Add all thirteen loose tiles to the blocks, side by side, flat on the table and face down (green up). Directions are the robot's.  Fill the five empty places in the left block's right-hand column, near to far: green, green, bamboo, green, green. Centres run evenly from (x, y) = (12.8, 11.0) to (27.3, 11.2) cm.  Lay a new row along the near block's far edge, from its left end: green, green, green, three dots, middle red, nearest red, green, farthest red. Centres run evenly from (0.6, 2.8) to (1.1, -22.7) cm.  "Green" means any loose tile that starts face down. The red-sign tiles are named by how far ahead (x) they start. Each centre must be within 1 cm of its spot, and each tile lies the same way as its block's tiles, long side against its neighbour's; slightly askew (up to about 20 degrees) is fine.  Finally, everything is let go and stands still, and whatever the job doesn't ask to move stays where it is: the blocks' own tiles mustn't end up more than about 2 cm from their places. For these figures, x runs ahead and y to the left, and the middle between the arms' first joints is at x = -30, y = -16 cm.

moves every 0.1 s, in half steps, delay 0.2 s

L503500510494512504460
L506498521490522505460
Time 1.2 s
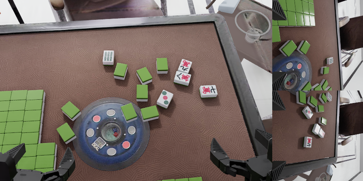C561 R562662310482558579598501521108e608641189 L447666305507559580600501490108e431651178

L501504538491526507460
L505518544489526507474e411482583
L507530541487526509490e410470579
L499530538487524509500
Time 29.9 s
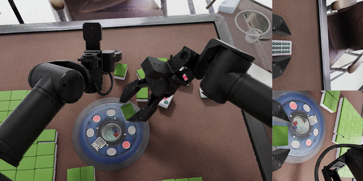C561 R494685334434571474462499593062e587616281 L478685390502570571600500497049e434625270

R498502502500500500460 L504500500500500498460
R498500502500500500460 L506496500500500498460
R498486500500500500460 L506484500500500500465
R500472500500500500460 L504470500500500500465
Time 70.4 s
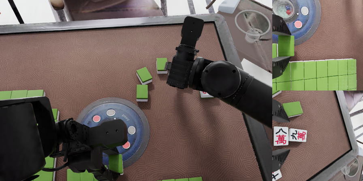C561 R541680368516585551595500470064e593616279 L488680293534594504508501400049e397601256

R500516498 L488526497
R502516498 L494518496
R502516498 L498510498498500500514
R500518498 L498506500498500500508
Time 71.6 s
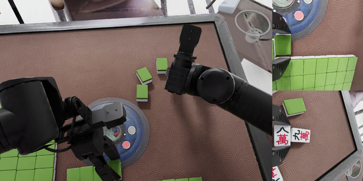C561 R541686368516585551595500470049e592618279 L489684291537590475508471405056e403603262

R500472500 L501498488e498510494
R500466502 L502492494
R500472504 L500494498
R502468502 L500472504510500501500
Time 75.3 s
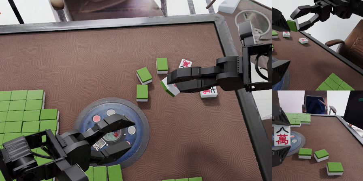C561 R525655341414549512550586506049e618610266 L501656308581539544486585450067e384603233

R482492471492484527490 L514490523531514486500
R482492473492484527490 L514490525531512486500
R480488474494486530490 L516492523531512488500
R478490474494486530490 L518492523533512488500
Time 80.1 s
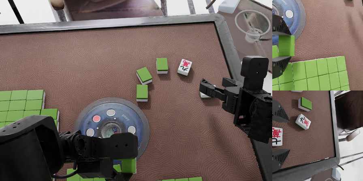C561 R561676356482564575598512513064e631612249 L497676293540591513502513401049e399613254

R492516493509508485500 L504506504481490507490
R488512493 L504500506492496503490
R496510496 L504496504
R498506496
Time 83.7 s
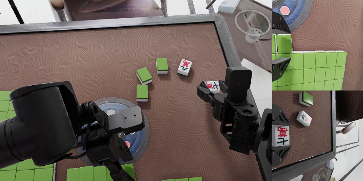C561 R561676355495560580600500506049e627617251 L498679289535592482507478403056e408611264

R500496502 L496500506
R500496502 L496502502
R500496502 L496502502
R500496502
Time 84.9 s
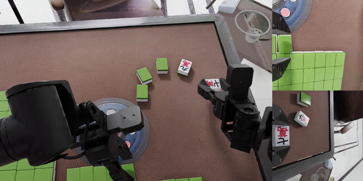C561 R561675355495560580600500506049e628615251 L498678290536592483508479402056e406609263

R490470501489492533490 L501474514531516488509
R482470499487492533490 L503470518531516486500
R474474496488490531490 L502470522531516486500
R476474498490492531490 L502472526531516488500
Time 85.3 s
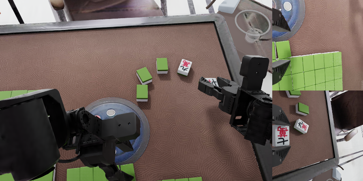C561 R556671354475564572596525512049e632611249 L499673293543590499497501400067e400607258

R474476496487492533490 L504474528529516488500
R474480496485492533490 L504474528529514486500
R474482498488492531490 L502476528531514486500
R472482498487492533490 L504480528531514488500
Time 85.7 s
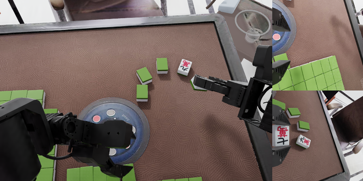C561 R550667352456563565588546515049e633608248 L500667299551585513488522403067e394605252

R472484496487492533490 L504480528529514488500
R472482498487492533490 L504480532529514488500
R468484496485490533490 L501482536529514488500
R468484496487492533490e485524509 L501484534529514488500
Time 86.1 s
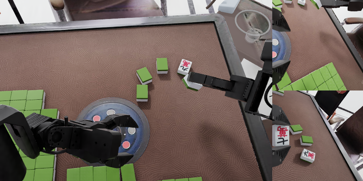C561 R543663351437555555572567515049e633607248 L501662306561575526481546413067e390604245

R468484496487492533490e483528509 L501484536529514488500
R467490491485492533490 L501484536529514486500
R468490494485492533490 L501486538529512486500
R466488493485490535490 L499488538529512488500
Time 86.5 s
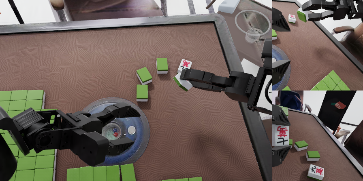C561 R536659349422543545553584512049e631611250 L503657313571561534477566429067e388604243

R466488495485492535490 L505486537529514488500
R464490493485492533490 L507484539529514488500
R465492489485490533490 L507486539531514488500e517526515
R465492491485490533490 L507486541531514486500e521528520
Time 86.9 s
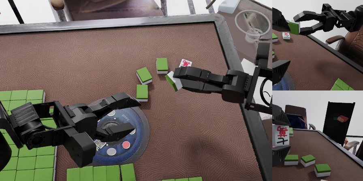C561 R528655347410525535529596506049e626616254 L504653320580546538477583449067e389606243

R465492491485492533490 L509486541529512486500
R465490489485492535490 L509486545529512488500
R467494485485490535490 L515488539531514486500
R469496486485490533490 L517492539531514486500
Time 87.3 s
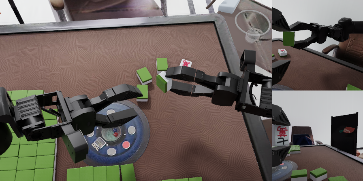C561 R521652344404505527504600497049e618621258 L506650327588529537481594472067e394611248

R475500486491494517490 L521500534517506493500
R481502489 L523502534
R491500491e501512488 L524500528
R496502494e499512490 L522502526
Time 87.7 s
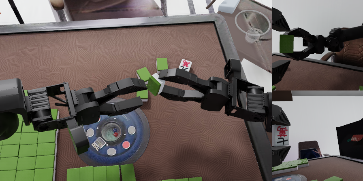C561 R515650341403490522487599489049e611625262 L510650333593517534487598488067e400614255

R498502498 L515502517500500500485
R496502498 L509502511500500500485
R498504498 L504502506500500500460
R498504498 L502500502500500500460
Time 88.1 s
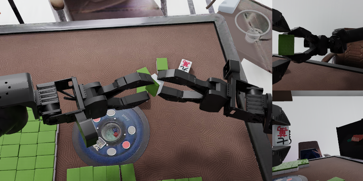C561 R515650341403489522487599489049e611626261 L513650337593516534487598489061e404615258

R498500498500500502514 L502500500500500502460
R498500498500500502510 L502500500500500502460
R504502504500500500521 L498500500500500500460
R509506509498500500515 L494498500
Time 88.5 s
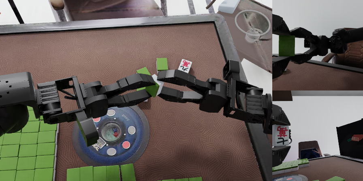C561 R515650341403489522487599489052e611626261 L514650337593517534487598489049e404615258

R521508518498500500510 L488496493
R526512522 L485494489
R524514528503504482481 L483496481488492505490
R516516527507504466480 L482498475475484510490
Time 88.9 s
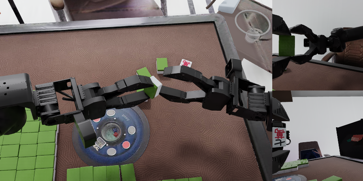C561 R518651343403489522486598489069e610625263 L512650336593517534486598489049e403615257

R516512533509502465484 L487506455473484510490
R515516545509504465494 L492514443471484510490
R510522549509504463500 L495522435471484512490
R506526547509502461500 L499524436471484512490e475500458
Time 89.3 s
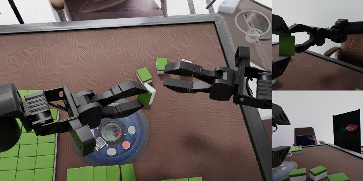C561 R521655350403510524509599493051e612621265 L508652330587530540482594470049e396613249

R500526548509502463500 L503528436469486512490e483504465
R500526548509504463500 L503526440471484510490
R500528548507504462500 L500526444473484510490
R496526546509502463500 L503528440471484512490
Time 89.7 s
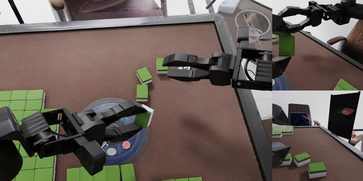C561 R523661360411536528536593498050e610616270 L507659318578547542479582447049e390612241

R494530546509502463500 L504532442469484512490
R497532544507502462500 L506534442471484510490
R497530540507502462500 L506532450471484512490
R495528538509504463500e456496523 L507528454469486512490
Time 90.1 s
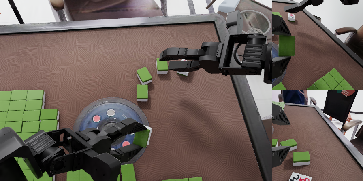C561 R524667370425557533561579502050e604612276 L506666307567562540481567428049e390612239

R496526530509504463500e461502517 L508516469471486510490
R490520521507502466500 L506510478473484510490
R493514515507502464500 L507502486473482512490
R495510514509502463500 L507498488471484512490
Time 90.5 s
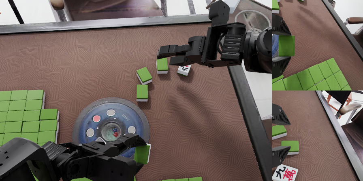C561 R525673377445574538581559503050e596611280 L506672298556576532485547413049e394616244

R493512510509502463500 L506498494473484510490
R494516506507502464500 L502506500475482510490e547522540
R492512501504500478500 L504502502485490507490
R494508502504500480500 L504504500486492505490
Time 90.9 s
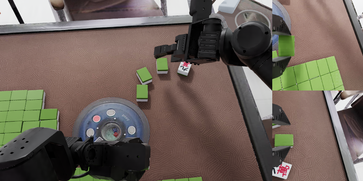C561 R525676380468584544594534503050e590609283 L506674295546587521494526404049e402619253

R504512504506502472500 L500508498479488508490
R494512502506500476500 L502506500481488507490
R494512500504500476500 L504504502481488507490
R502512502504502470500 L500508500477486508490
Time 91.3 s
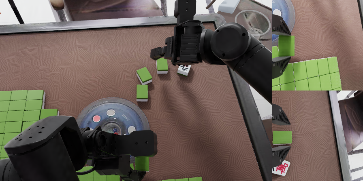C561 R525677380483586547598517504050e584609285 L506676294539591512500513401049e409621258

R496508500504502476500 L504504502481488507490
R496506500503500488500 L502500506492494503490
R502504500 L502498504
R502504500
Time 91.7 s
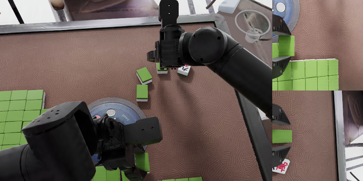C561 R524679381498587550600501503050e577608286 L506678294534594503508500400049e415622262

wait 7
R500510500 L498518498
R500518500 L494536498
R500520498 L484542497
R500518498 L480536498
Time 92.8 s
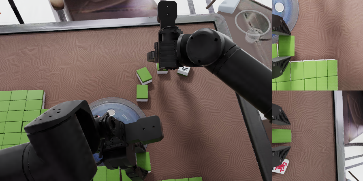C561 R525680381499586550600500503050e577609286 L507680294534594503507500400049e415623262

R500516500 L486526499
R502516498 L492520499
R500518498 L496510502500500500514
R500520498 L494506502500498500508e494488504
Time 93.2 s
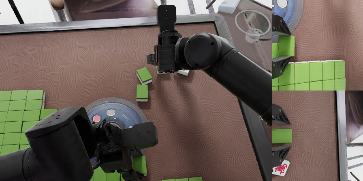C561 R525683381499586550600500503050e576610286 L505686294534594502508500400049e413624260

R500514498500500500488 L494500502484498501507e501476518
R500508498500500500488 L493494508468500500500
R500504498498500500460 L509490511464498497500
R500502498498500500460 L519490508462498499500
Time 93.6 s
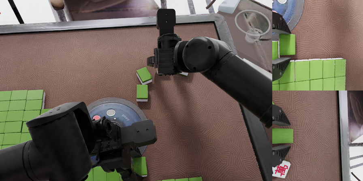C561 R525686381499586551600500503045e575610286 L504686293535593493507490401056e413622262

R500500500500500500466 L517494493478500500500
R500500500500500500466 L501502486
R500492500500500500466 L498504476
R500484500 L500502480
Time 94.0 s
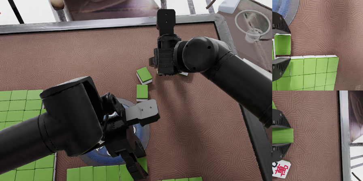C561 R525686381499587550600500503035e575610286 L507684292536590475507471405056e419619267

R500470500 L499496490e492490499
R500462502 L496494498e492484503
R500472504 L494496506
R500468502 L495476508512498501500
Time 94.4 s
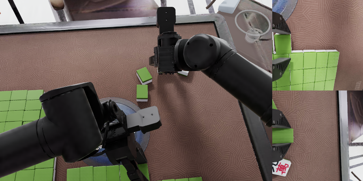C561 R525682380499587550600499503035e576609286 L508684289536590475507470405056e418619267

R500456500 L495454512522498502500
R498464504 L499464508514500499500
R498484504 L500488502e494486504
L496500502e496488504
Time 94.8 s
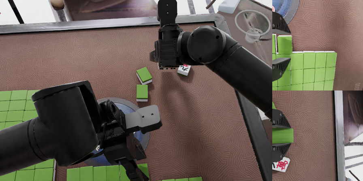C561 R525677381499587550600499503035e577608287 L508678290536592483508479403056e417617267

L493502508
L496504504
L496502502
L496502502
